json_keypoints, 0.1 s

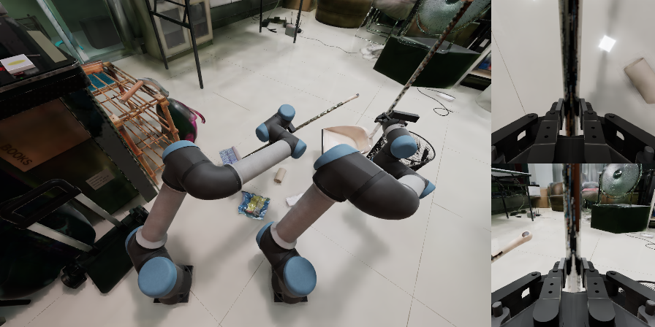R 636 -741 434, 92 -34 -18, -34 -94 1, 17. L 670 -215 215, 29 8 -95, -84 -45 -30, 18. Camera -95 -45 980, 62 -2 -78, -1 -100 2
{"right": {"points": [525.6, -700.6, 455.8, 642.8, -723.8, 433.9, 630.0, -758.9, 434.1]}, "left": {"points": [635.2, -225.1, 329.0, 654.5, -223.9, 209.0, 686.3, -206.8, 220.3]}}

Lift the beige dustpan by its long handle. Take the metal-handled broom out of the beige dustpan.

{"right": {"points": [523.6, -701.9, 428.8, 639.0, -728.4, 407.0, 632.9, -747.5, 407.1]}, "left": {"points": [644.3, -224.4, 305.7, 668.8, -212.6, 188.4, 685.6, -203.5, 194.5]}}
